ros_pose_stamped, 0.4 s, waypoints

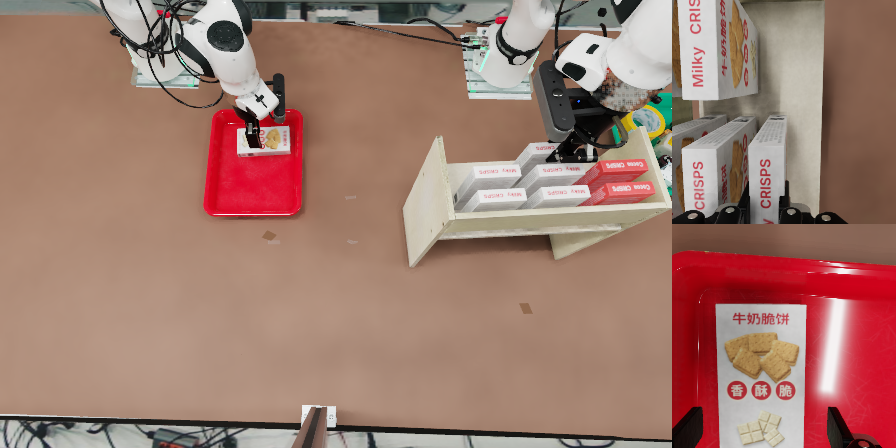R 278 -198 76, 0 1 -100, 100 8 0, 89. L 502 410 398, 4 -1 -100, -100 -7 -4, 22. Camera 866 21 1045, -32 0 -95, -2 100 1
right_pose: {position: {x: 0.2779, y: -0.1982, z: 0.0757}, orientation: {x: -0.677, y: -0.736, z: -0.005, w: 0.004}}
right_gripper: {position: 0.0887}
left_pose: {position: {x: 0.5021, y: 0.4101, z: 0.3984}, orientation: {x: -0.731, y: 0.682, z: -0.016, w: 0.009}}
left_gripper: {position: 0.0218}

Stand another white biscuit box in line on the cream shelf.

right_pose: {position: {x: 0.2752, y: -0.2011, z: 0.0748}, orientation: {x: -0.676, y: -0.737, z: -0.002, w: 0.003}}
right_gripper: {position: 0.0888}
left_pose: {position: {x: 0.5018, y: 0.4100, z: 0.3984}, orientation: {x: -0.732, y: 0.681, z: -0.016, w: 0.009}}
left_gripper: {position: 0.0210}
